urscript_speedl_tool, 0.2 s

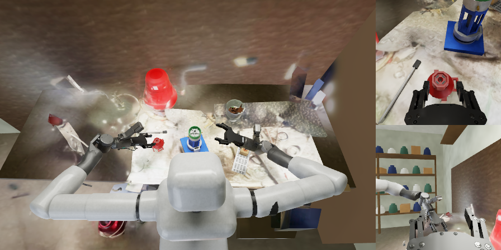R 135 818 457, -90 -42 14, 16 0 99, 68. L -211 1004 510, 73 58 37, 45 0 -89, 49. Camera 1135, -1 86 52, 100 1 0

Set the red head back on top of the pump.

speedl(in_tool([0.000, 0.000, 0.000, 0.00, 0.00, 0.00]), a=5) # right
rq_move(15) # right
speedl(in_tool([-0.025, -0.009, -0.011, 0.01, 0.04, -0.02]), a=5) # left
rq_move(78) # left
